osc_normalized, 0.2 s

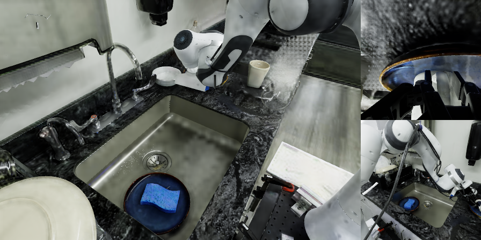R 639 -338 179, 11 -68 -72, 99 17 -1, 33. Camera 202 449 673, 44 -62 -65, -79 -61 5

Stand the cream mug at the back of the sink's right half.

[0.000, 0.002, -0.001, -0.005, 0.009, -0.001, 0.03]
